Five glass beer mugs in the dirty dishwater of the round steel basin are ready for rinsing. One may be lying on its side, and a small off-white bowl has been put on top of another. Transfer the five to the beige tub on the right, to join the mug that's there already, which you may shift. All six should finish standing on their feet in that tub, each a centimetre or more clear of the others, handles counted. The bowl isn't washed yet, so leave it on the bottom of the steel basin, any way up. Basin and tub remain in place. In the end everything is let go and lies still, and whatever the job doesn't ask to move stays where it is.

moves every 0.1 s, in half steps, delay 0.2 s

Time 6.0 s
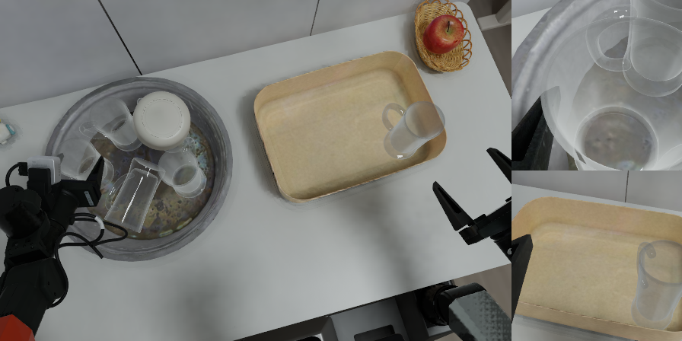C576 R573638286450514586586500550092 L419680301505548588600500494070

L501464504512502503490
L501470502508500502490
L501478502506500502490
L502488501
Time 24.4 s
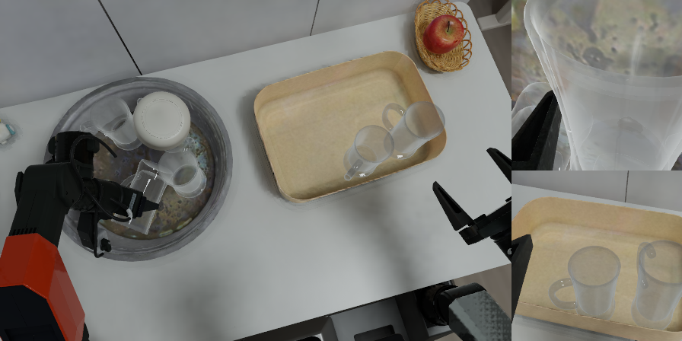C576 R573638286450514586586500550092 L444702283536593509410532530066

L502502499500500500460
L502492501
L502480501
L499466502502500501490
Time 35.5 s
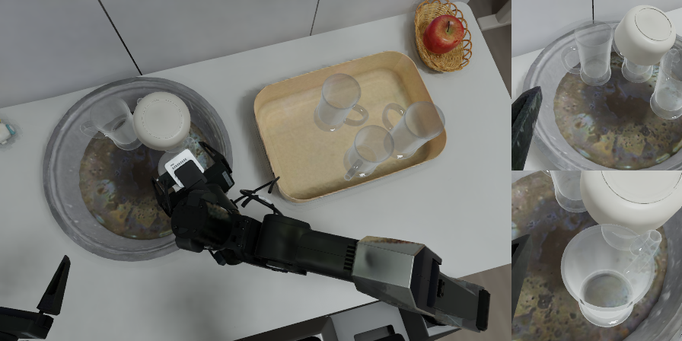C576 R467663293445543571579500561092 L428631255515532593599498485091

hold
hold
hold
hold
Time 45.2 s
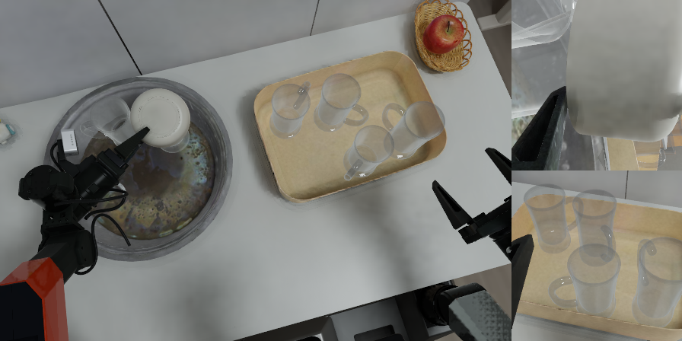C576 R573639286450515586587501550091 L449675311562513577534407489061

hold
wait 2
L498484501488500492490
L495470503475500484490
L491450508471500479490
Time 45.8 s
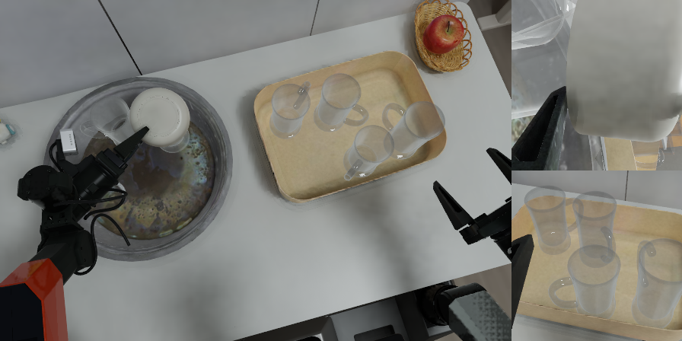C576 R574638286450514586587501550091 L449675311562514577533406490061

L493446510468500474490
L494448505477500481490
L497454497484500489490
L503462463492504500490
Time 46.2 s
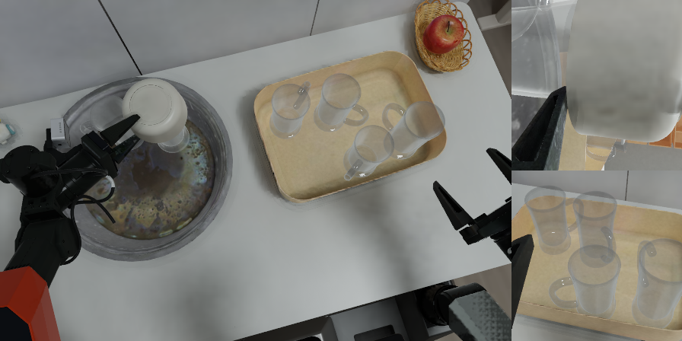C576 R574638286450514586587501550091 L448666312565520573516402513061

L507468435497510510490
L513476414498512514490
L515486408496514513490
L516506411490514514490
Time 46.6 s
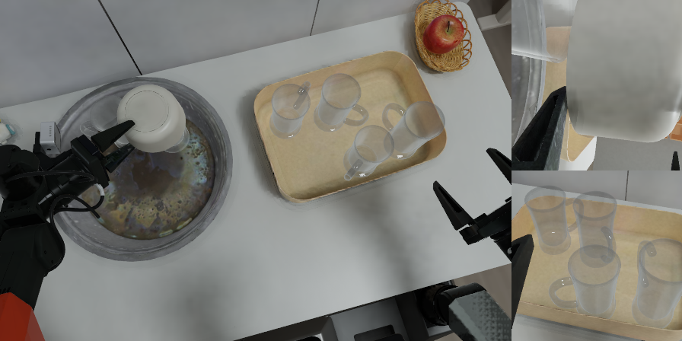C576 R574638286450514586587501550091 L449659301568526569521404516061

L514522419485512516490
L508546444481512515490
L503562470479510515490
L496582501476506516490
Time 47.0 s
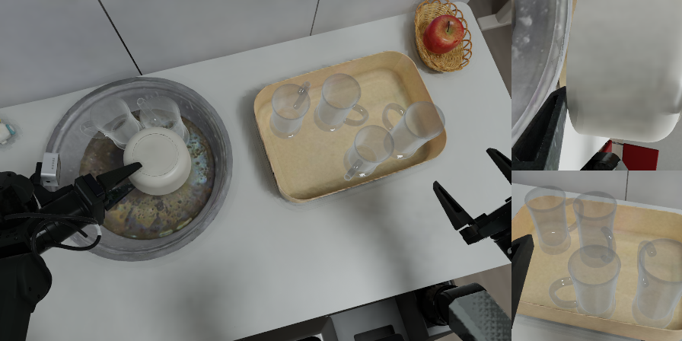C576 R574638286450514586587501550091 L453663285571540558534408521061

L494600521475506515490
L496600528478506512490
L500588527483504509490
L503570520488504507490
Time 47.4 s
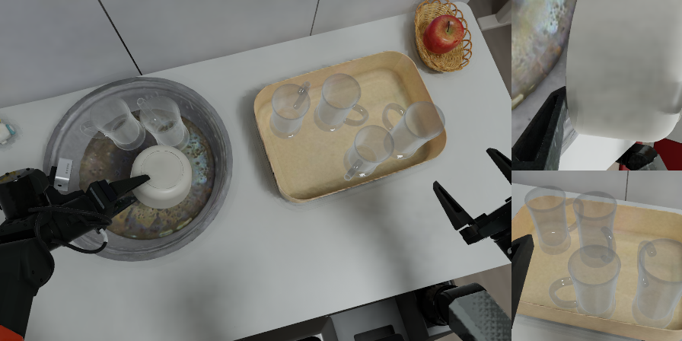C576 R574638286450514586587501550091 L451678287567554550545416531061

L505560512493504504490
L504552507495502503490
L504548501
L504542499
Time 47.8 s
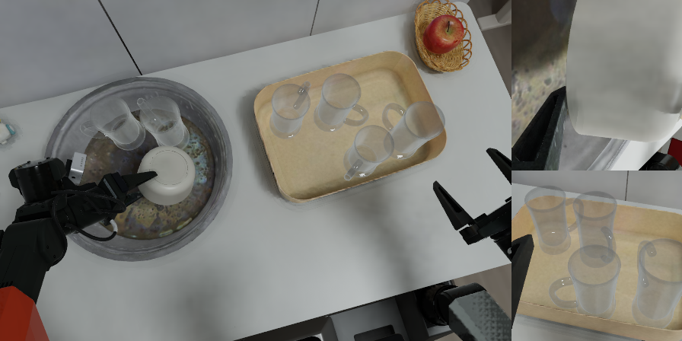C576 R574638286450514586587501550091 L450686290565559548548419534061

L505536497
L506530500494502500524
L510524503493502502524
L510526503489502507522
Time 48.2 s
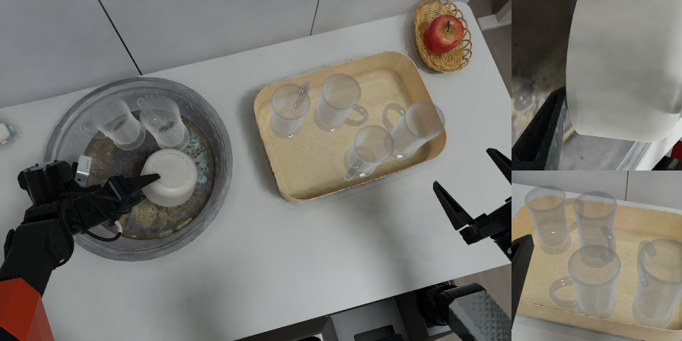C576 R574638286450514586587501550091 L451691290565559547548419534063

L508530502488502511506
L499526496489502507500
L491522489492502506500
L481518486493502504500
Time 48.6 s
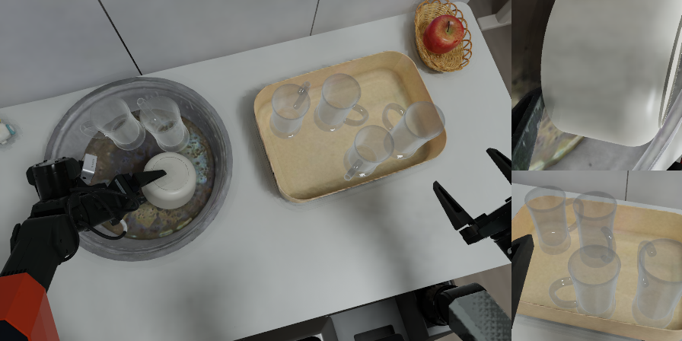C576 R574638286450514586587501550091 L451694290562565544553424537087

L474510484
L482508490
L493510496
L501508498
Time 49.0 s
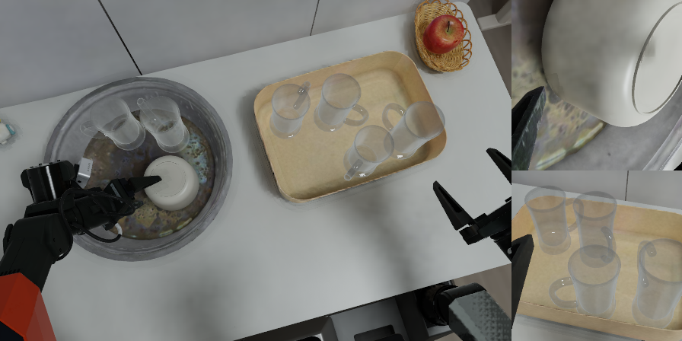C576 R574638286450514586587501550091 L448695287561567543555426539087

L502508499
L502510499
L502510499
L502508499
L501506498
L500506500
L500504500
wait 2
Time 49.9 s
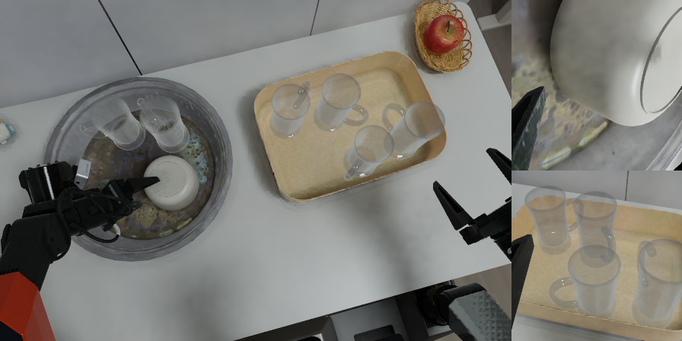C576 R574638286450514586587501550091 L447696287561567542555426539087

hold
L495486496
L492470493
L481444492504498501500
L475426493508498502500
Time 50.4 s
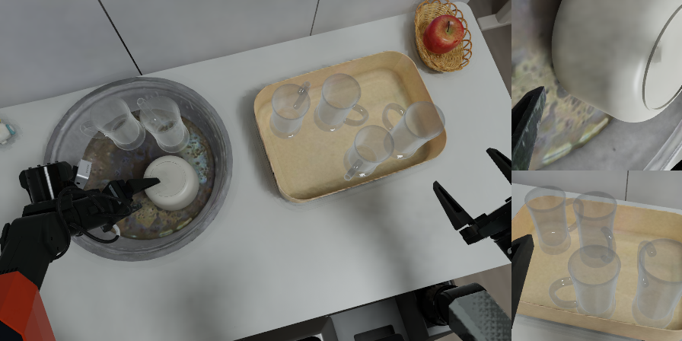C576 R574638286450514586587501550091 L447695286561568540555427540087

L469418505524506511505
L466422515536512519505
L463434527544518528500
L461440534549522533500
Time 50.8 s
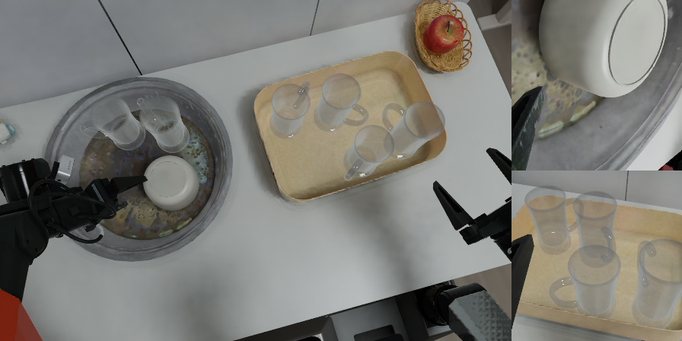C576 R574638286450514586587501550091 L443685286560567543560426532090

L461448539550522536500
L461454541549522538500
L462458543547524539500
L462460543547524539500
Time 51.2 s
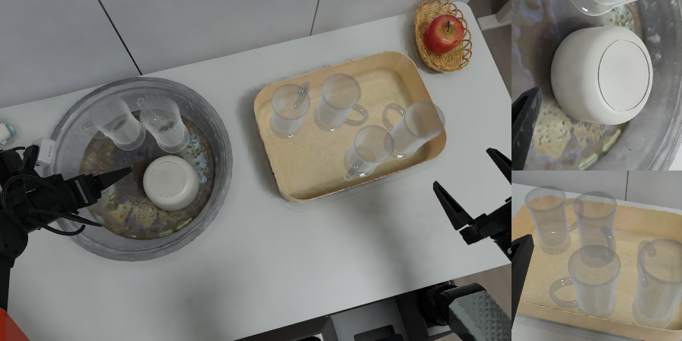C576 R574638286450514586587501550091 L436675292554564555578437497091

L463470547542522540500
L463476547541522539500
L469482549537520538500
L473490548533518535500
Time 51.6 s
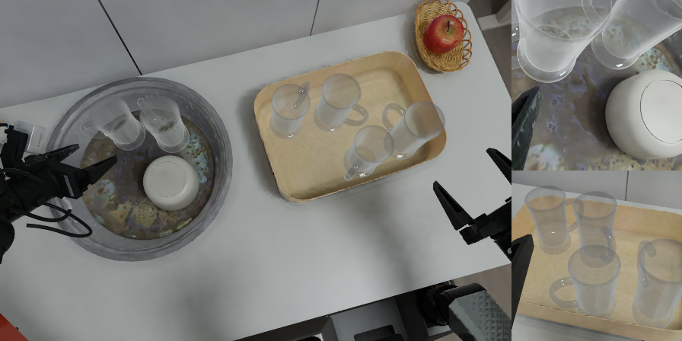C576 R574638286450514586587501550091 L430667301547559566588468465091

L487504542522512525500
L495516536512508516500
L500512521506506508500
L502504509
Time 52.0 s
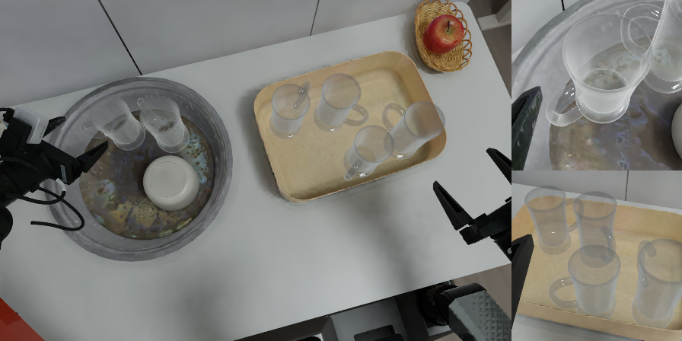C576 R574638286450514586587501550091 L425666309543555572587496451091

hold
L499496502
L499496502
L499496502
hold
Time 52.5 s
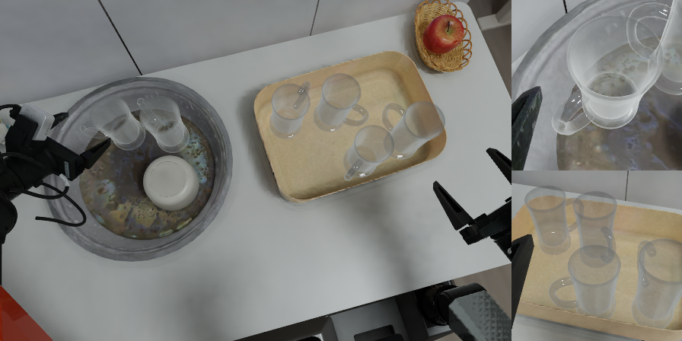C576 R574638286450514586587501550091 L425668311543555571586498449091

hold
L509518513497500503500
L513538527489500507500
L522560540483500508500
L525572543481500509500
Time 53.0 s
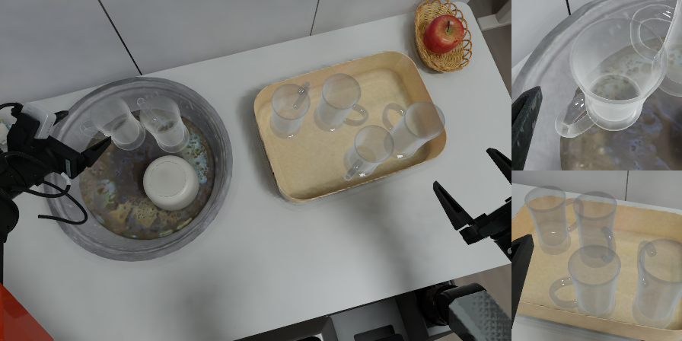C576 R574638286450514586587501550091 L426669313542556571586500450091

L525564537483502508500
L522550530486502504500
L514536523491500503500
L511530518491500503500
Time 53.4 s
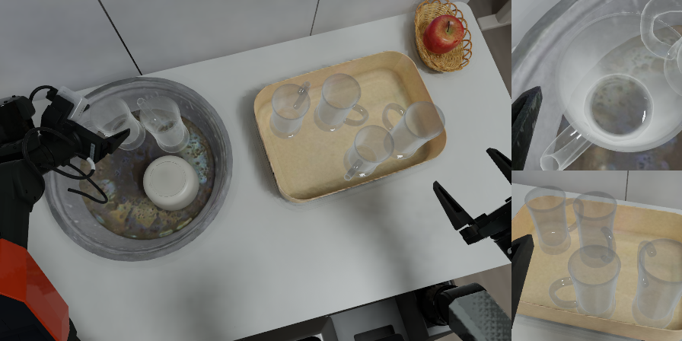C576 R574638286450514586587501550091 L430680320538566565586500449091

L506520508493498502500
L503510503
L500504500498500499460
L501502498498500499460
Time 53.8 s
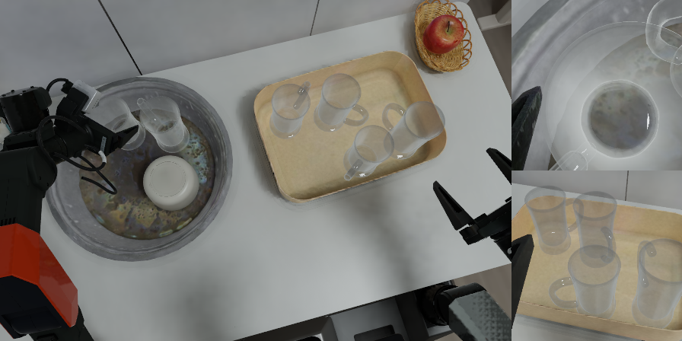C576 R574638286450514586587501550091 L432685323536569562586500449091

L500504500498500499460
L501506498498500499460
L501494498498500499460
L501482498500500500460
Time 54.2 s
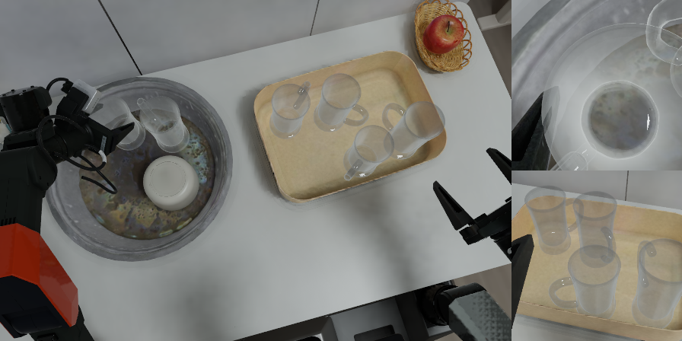C576 R574638286450514586587501550091 L432684323536569562586500449071

L497468491
L494452486503500503490
L492442477507500504490
L493430473511500505490
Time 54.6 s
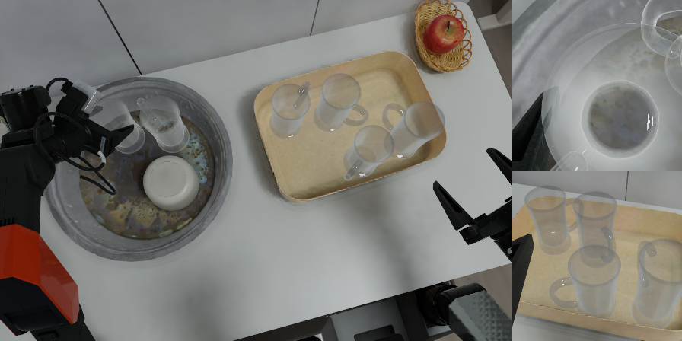C576 R574638286450514586587501550091 L432684321536572559586498450071

L494436479511500505490
L496446493512500503490
L498462501510500501490
L498468501510500501490
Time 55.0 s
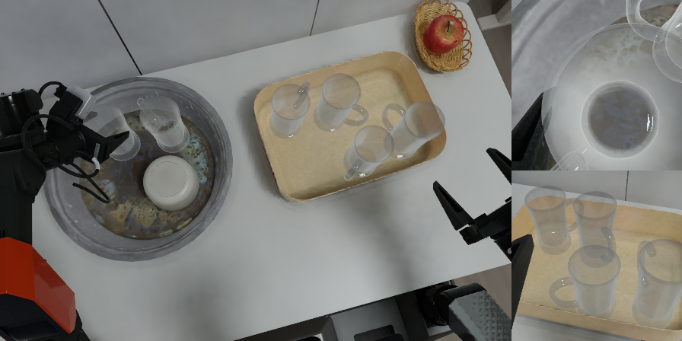C576 R574638286450514586587501550091 L431679317535573558586499449071

L498470501510500501490
L498468501510500501490
L500470500508500500490
L499480502
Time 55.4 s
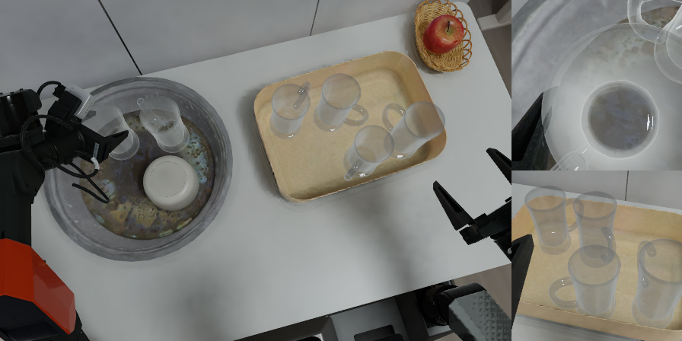C576 R574638286450514586587501550091 L431678317535573560586500450071

L499490502
hold
hold
hold
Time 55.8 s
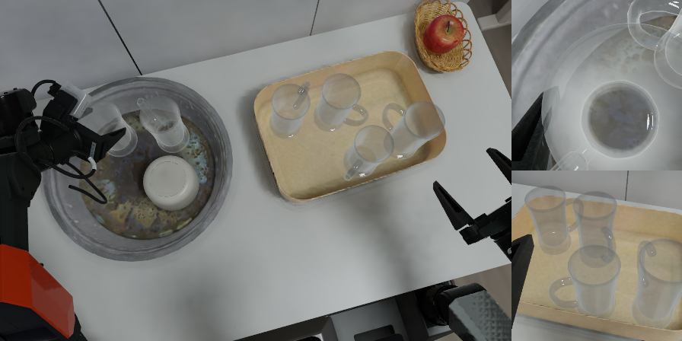C576 R574638286450514586587501550091 L431675317535571561586502449071

L505478483
L508456465499500502490
L531434438497500503490
L549424425495500503490
L585432425494504500490
L603446433492504498490
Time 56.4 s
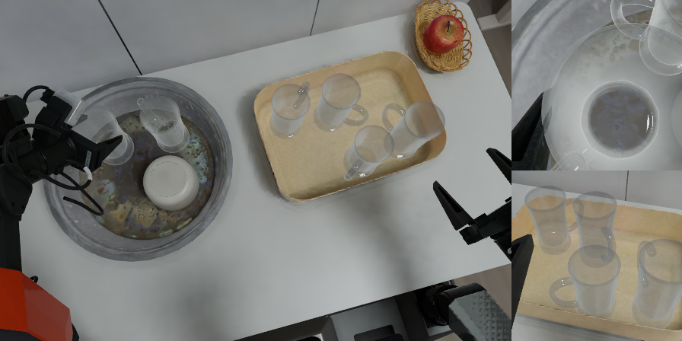C576 R574638286450514586587501550091 L433667309533573560587502451071

L624464454495508494490
L632476468495510494490
L638484487500510494490
L638484497504510493490
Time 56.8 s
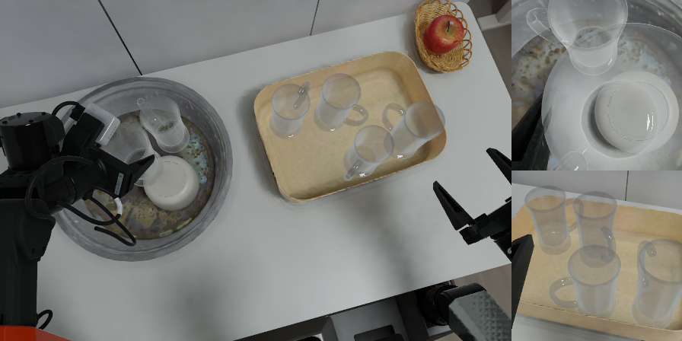C576 R574638286450514586587501550091 L457655298537573557586497449071

L640488506508512494490
L643494511508512494490
L643508517509510492490
L644516520507508492490
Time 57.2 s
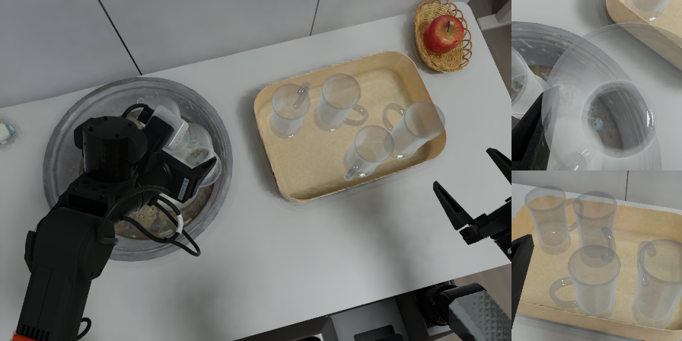C576 R574638286450514586587501550091 L483649297544567560583496444071

L642526519506508493490
L644530520508508494490
L629552522507506498490
L617570522505508504490
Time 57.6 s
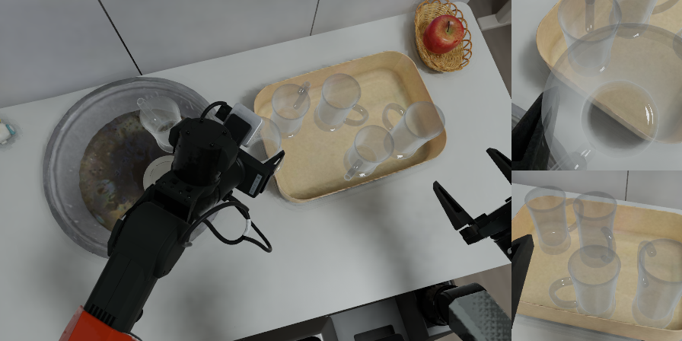C576 R574638286450514586587501550091 L506650300550561561580494441071

L587596522498506512490
L568612522495506515490
L543606517491504516490
L526596510490502514490
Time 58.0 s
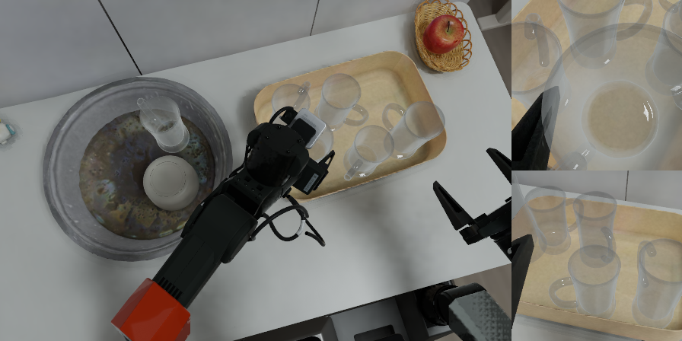C576 R574638286450514586587501550091 L527664305551561560577498436071

L515576505490500512490
L510564501489498509490
L506554500491498508490
L506548500494500507490
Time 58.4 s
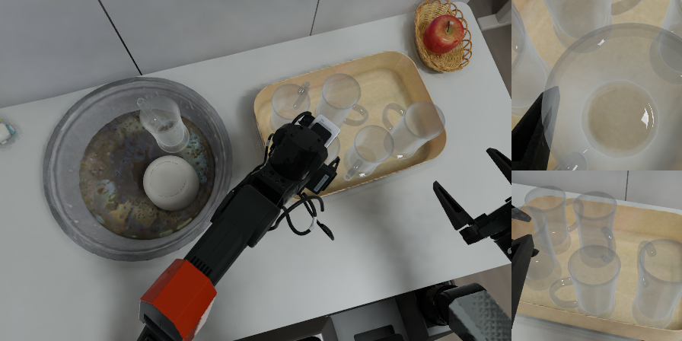C576 R574638286450514586587501550091 L530676306548567556577499436071

L504542499494500505490
L504536499496500505490
L502528501497500503514
L502518501499500504514
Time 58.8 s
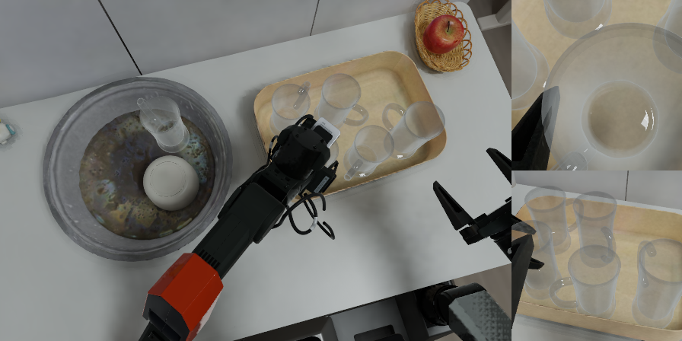C576 R574638286450514586587501550091 L530683306546571554577499436071

L502514501499498504511
L497522495494498505500
L498528493494500507500
L498530493494500507500
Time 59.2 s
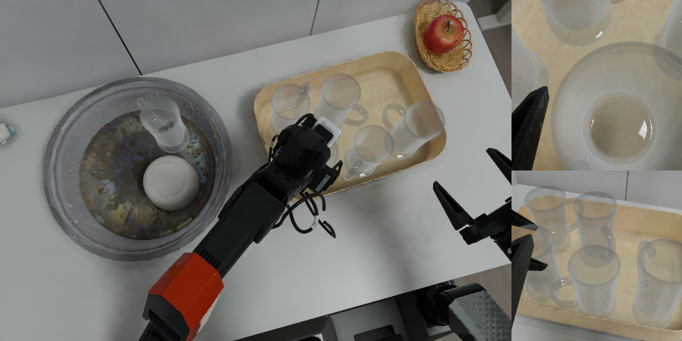C576 R574638286450514586587501550091 L531681307547568556577499436084

L499524496496500505500
L501520496
L501512498
L500506500
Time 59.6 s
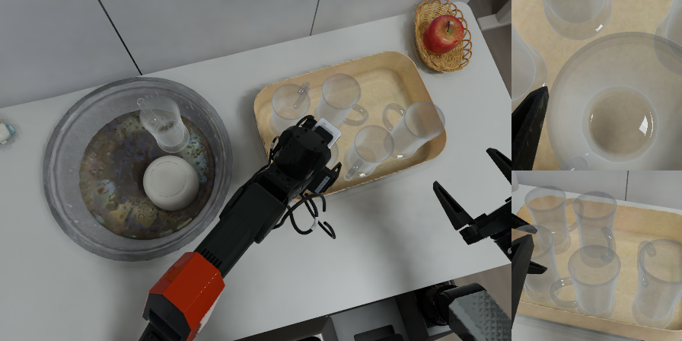C576 R574638286450514586587501550091 L530683306546570555577499436084

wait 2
L492492491
L485482481
L469454464
L460426453
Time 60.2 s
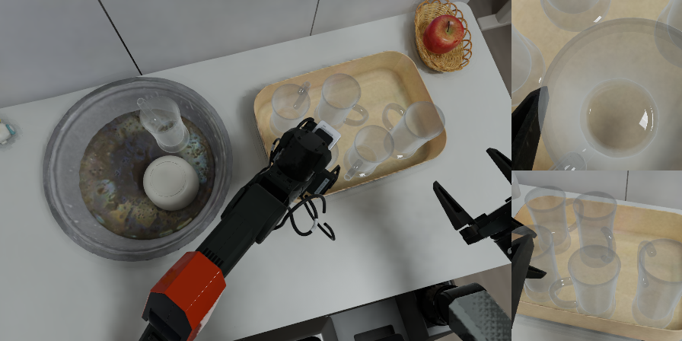C576 R574638286450514586587501550091 L530685305545572553577499436084

R479502508499494498500 L434414447503496497500
R459506519495488496500 L413414447503494497500
R414516531487478494500 L394420450506490495508
R384524545482474490500 L382424455507486496508
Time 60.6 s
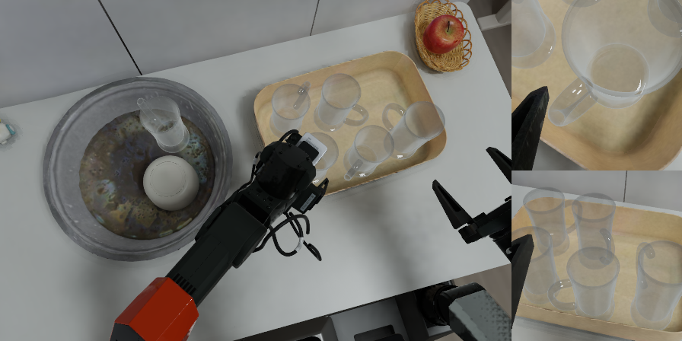C576 R572638286450514585586500551091 L521674296545572554577499437084

R353534544481468488500 L381430452510486495500
R350542547479474485500 L381434452511486493500
R346548542482476484500 L379438451513484491500
R346548542484480485500 L379438451515484492500
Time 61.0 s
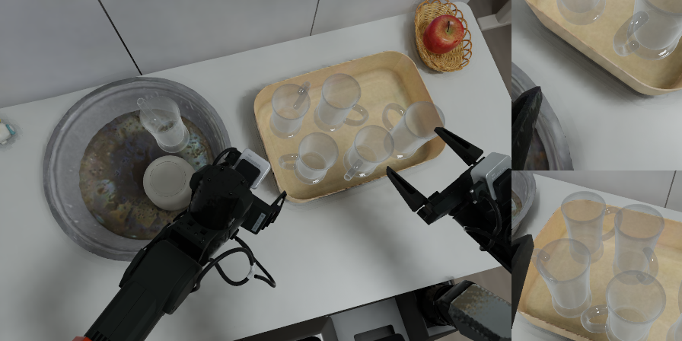C576 R550639294438523575577501564091 L496660285541568561583500445091

R345552537484482485500 L380440448515484492500
R345554537486484483500 L377440449517482491500
R345560535488484484500 L378442447520480489500
R348566534489484486500 L377444445520480489500
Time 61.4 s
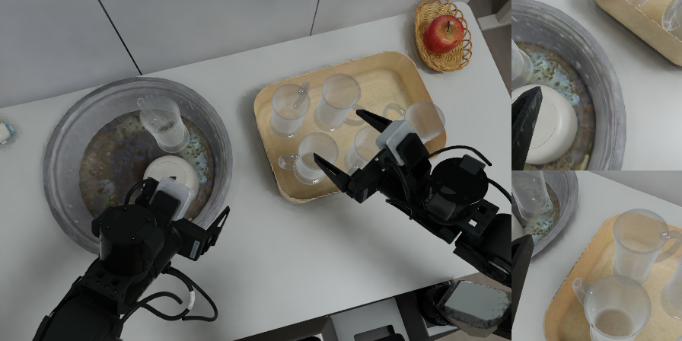C576 R527642299432530567570501571091 L476651277538561570588500453091

R350570533489486486500 L380444441521478492500
R350572533491486487500 L378446441523474492500
R350578533493486489500 L388450442525474493500
R353584531493488489500 L393454445523472494500
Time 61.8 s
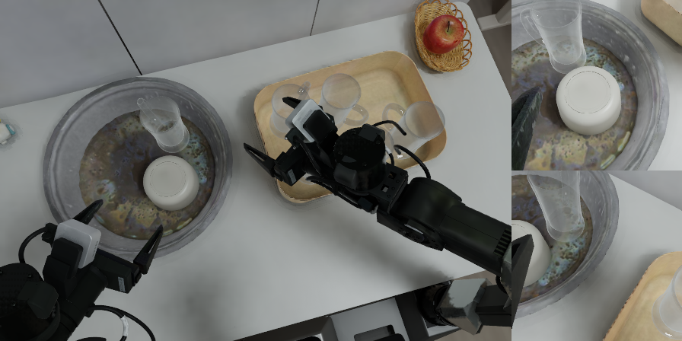C576 R497647306427535558562500578091 L451640266532546583594499465091

R364592530493490489500 L412460453520474497500
R375596528495490490500 L422466460517476499500
R410594523496492493500 L446476469513484500500
R438586519496496493500 L461484478508486500500
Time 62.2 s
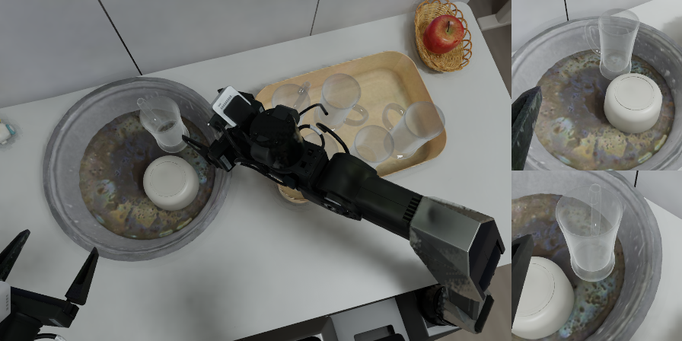C576 R476653311424536554558500582091 L435633258522535591597499477091

R469558514496498493500 L483492487506492502500
R484530506 L494496492
R496512501 L502496494
R498506499 L501496496
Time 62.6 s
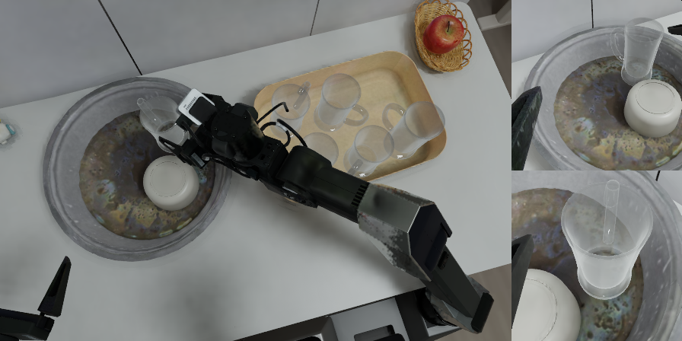C576 R466664314424540551555500583091 L429631255515531594599499484091

R498504499 L501496496
R500504500 L502496494
R500504500 L501496496
R500504500
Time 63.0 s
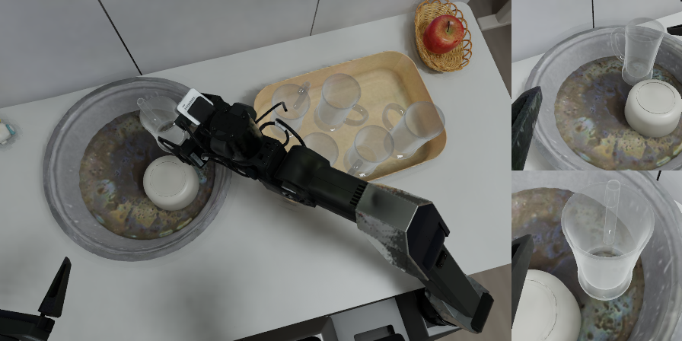C576 R465664314423540551555500583091 L429630254515530594599500485091

R500504500
hold
hold
hold
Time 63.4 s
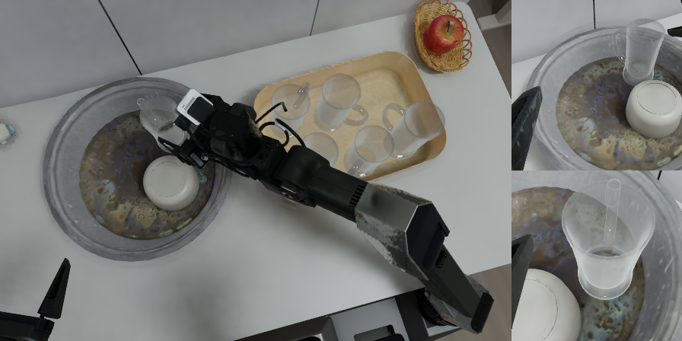C576 R465664314423540551555500583091 L429630254514530594599500485091

R486520506
R471540512
R459566519
R453582524
R458578523
R465570521
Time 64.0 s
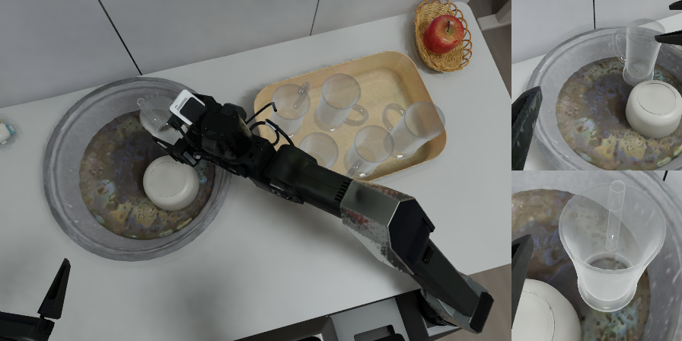C576 R460670316423539551555500583091 L429630254514530594599500485091

R472554517
R479544515
R489528509
R497518503
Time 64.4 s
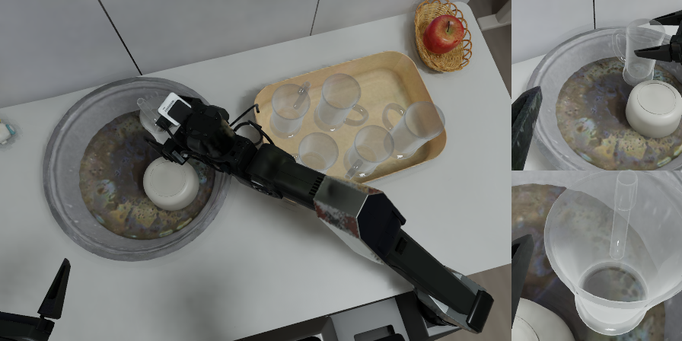C576 R454680319423539550555500584091 L429630254514530594599500485091

R499506502500502500460
R499498502501502502460
R499496502501500502460
R501496502500500500460
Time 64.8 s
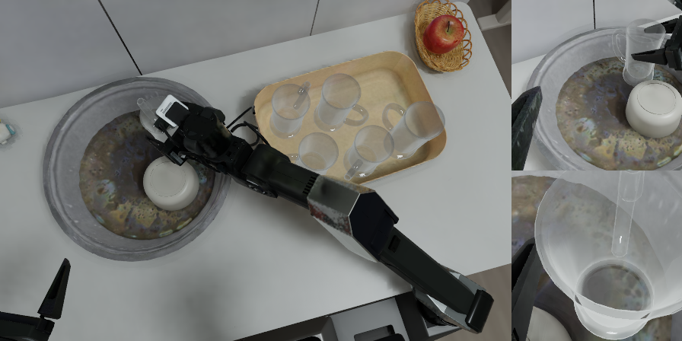C576 R453683320424541550555500583073 L429630254514530594599500485091

R501486502500500500460
R501478502500500500460
R503466505501500502490
R506452508504500507490
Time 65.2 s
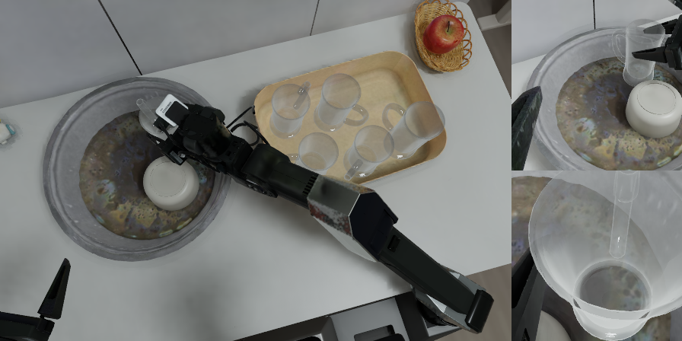C576 R453683320424542550555500583070 L429630254514530594599500485091

R509434511507500512490
R514418515508502517490
R511420512508502517490
R506426508508502515490
